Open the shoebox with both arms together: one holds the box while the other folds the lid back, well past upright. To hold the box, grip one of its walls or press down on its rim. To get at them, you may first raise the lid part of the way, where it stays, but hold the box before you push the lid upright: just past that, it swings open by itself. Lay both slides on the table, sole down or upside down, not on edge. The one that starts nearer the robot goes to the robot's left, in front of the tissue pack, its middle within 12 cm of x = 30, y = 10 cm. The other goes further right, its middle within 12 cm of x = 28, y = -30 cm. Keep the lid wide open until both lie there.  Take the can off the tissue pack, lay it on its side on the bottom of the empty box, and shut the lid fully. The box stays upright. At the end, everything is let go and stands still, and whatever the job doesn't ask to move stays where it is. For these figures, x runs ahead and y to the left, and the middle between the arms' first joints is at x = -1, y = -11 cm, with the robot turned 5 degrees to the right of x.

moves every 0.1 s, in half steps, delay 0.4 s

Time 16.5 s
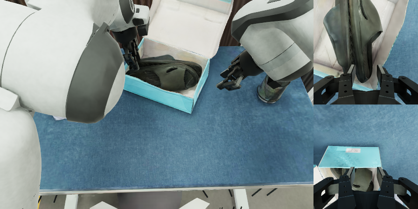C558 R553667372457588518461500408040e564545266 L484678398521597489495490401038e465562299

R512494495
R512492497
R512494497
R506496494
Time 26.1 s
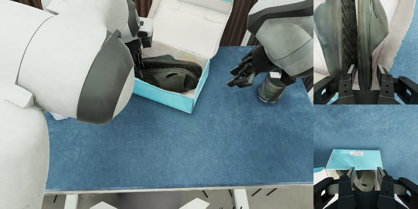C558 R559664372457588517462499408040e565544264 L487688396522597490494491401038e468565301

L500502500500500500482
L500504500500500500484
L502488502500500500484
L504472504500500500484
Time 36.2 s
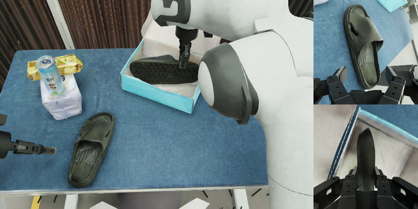C558 R524690409496598482501482402026e545579311 L422688322579560513560428465069e428549284

R503426486 L473462521528508499507
R503430486 L481472525524506499500
R501438486 L485476523522506499500
R501436486 L481482527520508499500
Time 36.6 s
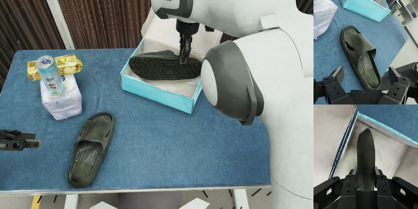C558 R524681408496598482502482402025e546576309 L416676326581554522556439444078e424546273

R501432486 L480484533522508499500
R503434486 L482486535520506499500
R502462492 L480486547524506499500
R502494498 L475484559530508499500
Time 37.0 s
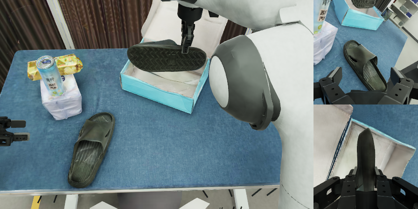C558 R524666406496598482502482402025e547570304 L411670331583549527552451430084e423546274

R500510500 L482494541518506499500
R500504502 L488500542516506499500
R500496500 L486496553526506497500
L482498549520506497500
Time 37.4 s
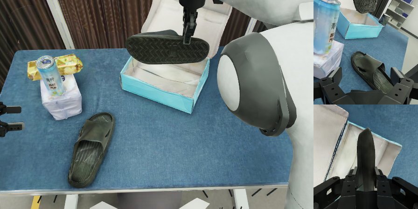C558 R525655404496598482502482402025e548566300 L407666340584543532548465420084e424549283

L484504551518508499500
L486496551522506501500
L482494549520506499500
L489502526510504498500
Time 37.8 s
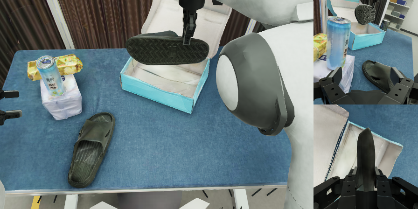C558 R525656404496598482501482402025e548566301 L403665350587536534544478413084e422554293

L493502522508502498500
L493498524510502500500
L491496526508504498500
L493502522506504498500
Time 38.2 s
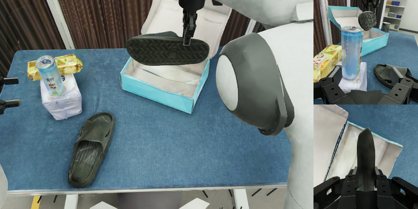C558 R525656404496598482501482402025e548566301 L400664359588531535539491409084e419560301

L495502516506502500500
L495500514506500500500e490502500
L495498514506500500500
L495500514504500500500
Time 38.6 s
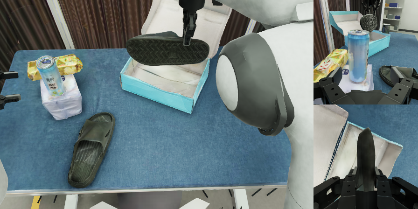C558 R525656404496598482501482402025e548566301 L399664364589528535537496407084e418563304

L495502514504502500500
L500502510
L498504502
hold
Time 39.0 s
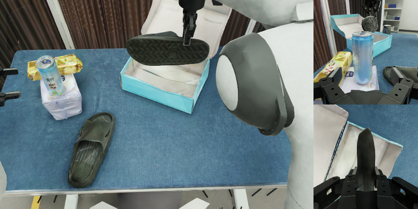C558 R525656404496598482501482402025e548566301 L398663367590526536537501407084e416565305

hold
hold
hold
hold
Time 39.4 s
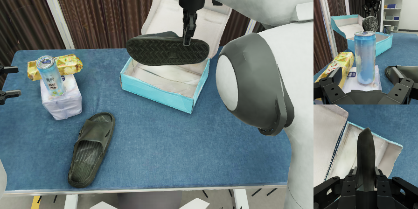C558 R525656404496598482501482402025e548566301 L398664368590526535536503407084e415566306

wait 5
R515502475512490507490 L524506511
R530504451524482511490 L549514522498500500500
R526504451518488509490 L541514520
R520506455518488509490 L535512518
R518510463522480511490 L531510517
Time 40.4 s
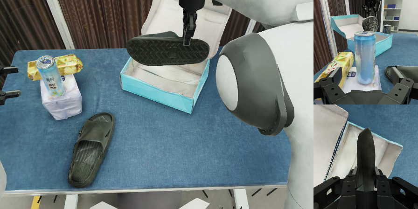C558 R525656404496598483503483401025e548565299 L398664368590526535536502407084e416566306

R520510461516488511490 L529508513
R526502451516488511490 L533512516
R522502463524480511490 L529508515
R518510461518488509490 L524506511
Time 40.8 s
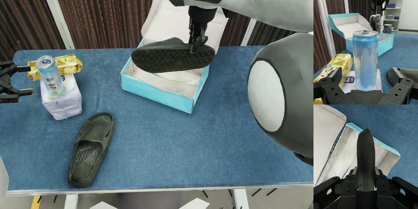C558 R530657396491600497515498401025e553554286 L406666372590526535536501407084e419565306

R524506453516488509490 L529510513
R522500461521480513490 L531508513
R520504463518488511490 L526506509
R526506455518488509490 L512504507500498500460
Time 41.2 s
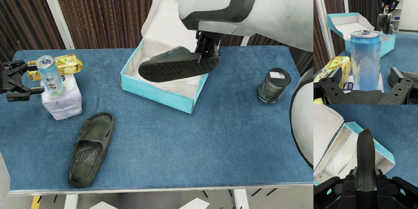C558 R536658386483598509525513404025e558547274 L413669375590526535536501407084e421564307

R518500461524480511490 L494498502500498500460
R520504465516486509490 L494498500500498500460
R526506455516488509490 L502500500500500500460
R520500461524480511490 L502500500500500500460
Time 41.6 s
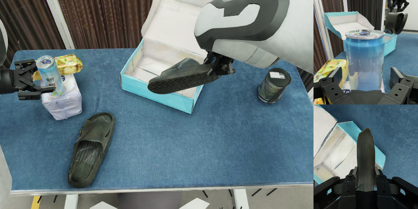C558 R541659378475595519534527410025e561544262 L419670377590526535536501407082e424564307

R520502463518488511490 L500500500500500500460
R526504457516488509490 L500500500500500500460
R518498463524480511490 L500500500500500500460
R518504465518488511490
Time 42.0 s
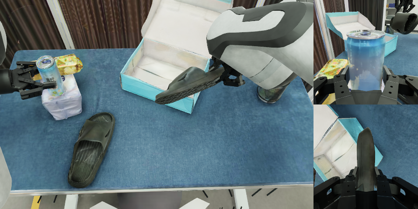C558 R545659370467590528543541419025e564542254 L419670377590526535536501407053e424564307

R526512459518488509490 L500488500
R518510463522480509490 L498476500
R526536453525480515490 L498454500
R530548455523482513490 L500438498
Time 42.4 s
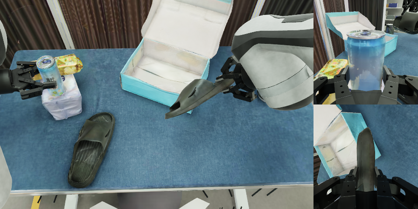C558 R550661361457583536547555431025e568542246 L419670377590526535536501407053e424564307

R513536483516488507490 L502452498
R506542490512490505490 L502460498
R506550490514490507490 L502460500
R515570483514490509490 L502446500
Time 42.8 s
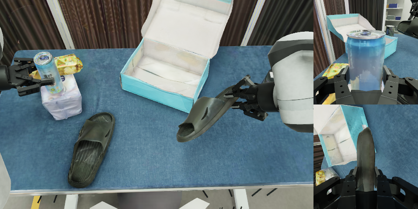C558 R555666351446573542550568446025e573542242 L418664377590526535536501407053e424561304

R510542492508494504490 L500462498
R504528502508496504490 L500490498
R502526502510496504490 L502504500
R506544492508494504490 Le492500496
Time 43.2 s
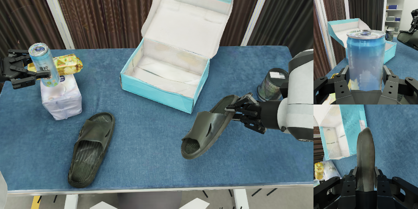C558 R557676347439566543551575457025e572543251 L418655377590526535536501407053e425557298

R508538496506496502490 L500494502
R504518504506498502490 L498496500
R502516502
R504516500
